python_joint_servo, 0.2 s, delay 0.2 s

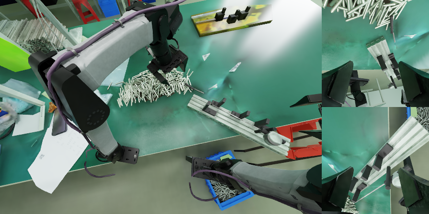R joints -50 93 83 -62 -3 29, 231 -470 169, 23 -21 -95, -96 -21 -18, 87. L joints -26 112 107 -69 5 -72, 362 1 181, 21 -20 -96, 69 -67 29, 87. Camera 52 -12 565, 37 12 -92, 15 -99 -7
right.servo_j([-0.877, 1.631, 1.445, -1.074, -0.044, 0.504])
right.gripper.move(0.087)
left.servo_j([-0.451, 1.963, 1.874, -1.205, 0.084, -1.265])
left.gripper.move(0.087)

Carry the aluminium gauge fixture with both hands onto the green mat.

right.servo_j([-0.992, 1.672, 1.350, -0.985, -0.019, 0.646])
left.servo_j([-0.558, 2.072, 1.866, -1.153, 0.091, -1.543])
